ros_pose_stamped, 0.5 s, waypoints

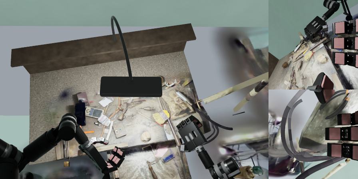R 443 -304 18, 30 52 -80, 93 -36 11, 31, tips -26 91 161, -20 143 170, -40 140 125, -37 159 100. L 322 153 171, 31 -6 -95, 45 89 9, 48, tips -23 -99 156, -27 -145 160, -34 -168 137, -34 -185 109. Camera 42 24 1452, 43 1 -90, 1 -100 -1
right_pose: {position: {x: 0.4430, y: -0.3038, z: 0.0177}, orientation: {x: -0.774, y: -0.549, z: -0.286, w: 0.132}}
right_gripper: {position: 0.0310}
right_thumb: {thumb_x: -0.0259, thumb_y: 0.0909, thumb_z: 0.1615}
right_index: {index_x: -0.0199, index_y: 0.1432, index_z: 0.1700}
right_middle: {middle_x: -0.0400, middle_y: 0.1400, middle_z: 0.1250}
right_ring: {ring_x: -0.0371, ring_y: 0.1594, ring_z: 0.0998}
left_pose: {position: {x: 0.3215, y: 0.1529, z: 0.1709}, orientation: {x: 0.237, y: 0.958, z: 0.010, w: 0.158}}
left_gripper: {position: 0.0479}
left_thumb: {thumb_x: -0.0232, thumb_y: -0.0987, thumb_z: 0.1555}
left_index: {index_x: -0.0273, index_y: -0.1453, index_z: 0.1603}
left_middle: {middle_x: -0.0341, middle_y: -0.1678, middle_z: 0.1374}
left_ring: {ring_x: -0.0339, ring_y: -0.1850, ring_z: 0.1092}

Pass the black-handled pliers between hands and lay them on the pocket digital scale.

right_pose: {position: {x: 0.4427, y: -0.3084, z: 0.0234}, orientation: {x: -0.773, y: -0.550, z: -0.286, w: 0.133}}
right_gripper: {position: 0.0300}
right_thumb: {thumb_x: -0.0250, thumb_y: 0.0910, thumb_z: 0.1621}
right_index: {index_x: -0.0205, index_y: 0.1434, index_z: 0.1701}
left_pose: {position: {x: 0.3211, y: 0.1531, z: 0.1706}, orientation: {x: 0.236, y: 0.959, z: 0.010, w: 0.158}}
left_gripper: {position: 0.0472}
left_thumb: {thumb_x: -0.0230, thumb_y: -0.0988, thumb_z: 0.1555}
left_index: {index_x: -0.0275, index_y: -0.1450, index_z: 0.1601}
left_middle: {middle_x: -0.0337, middle_y: -0.1685, middle_z: 0.1379}
left_ring: {ring_x: -0.0338, ring_y: -0.1853, ring_z: 0.1094}
